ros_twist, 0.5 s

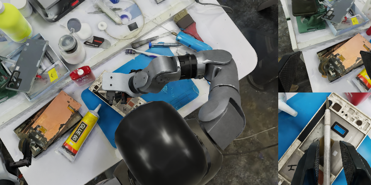R 233 -7 21, 32 47 -82, 82 -58 -1, 25. L 233 285 174, 76 -28 -59, -34 -94 2, 82. Camera 36 41 1007, 15 -10 -98, -55 -83 0

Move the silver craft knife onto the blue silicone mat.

right_twist: {linear: {x: 0.000, y: 0.000, z: 0.063}, angular: {x: 0.00, y: 0.00, z: 0.00}}
right_gripper: {position: 0.026}
left_twist: {linear: {x: 0.000, y: 0.000, z: 0.000}, angular: {x: 0.00, y: 0.00, z: 0.00}}
left_gripper: {position: 0.082}
